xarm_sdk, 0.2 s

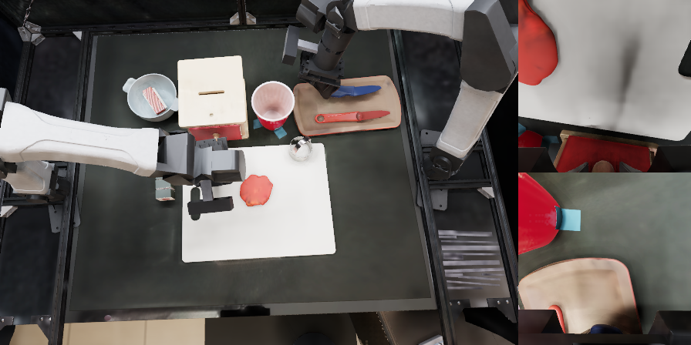R 215 -218 30, -16 20 -97, 96 -20 -20, 29. L 84 67 58, 35 -15 -92, -3 98 -17, 35. Camera -165 -30 735, 24 0 -97, -6 -100 -1
right.set_servo_cartesian([214.5, -217.9, 30.2, -168.1, -9.4, 76.3])
right.set_gripper_position(335)
left.set_servo_cartesian([84.0, 67.0, 57.6, -169.5, 20.1, -174.9])
left.set_gripper_position(400)

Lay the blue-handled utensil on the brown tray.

right.set_servo_cartesian([213.6, -218.8, 30.2, -168.0, -9.5, 76.2])
right.set_gripper_position(535)
left.set_servo_cartesian([83.1, 67.2, 57.7, -169.7, 20.1, -175.0])
left.set_gripper_position(0)
